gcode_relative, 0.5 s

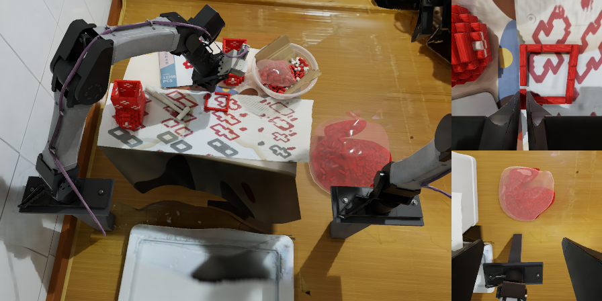R 281 -442 305, 48 -1 -88, 0 -100 1, 87. L 319 40 29, -6 -49 -87, -99 10 1, 6. Camera -252 -9 868, 41 1 -91, 3 -100 1

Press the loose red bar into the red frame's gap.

T2 G91 G1 X0.6 Y0.0 Z-7.2 A0.0 B0.0 C0.0 S0.0
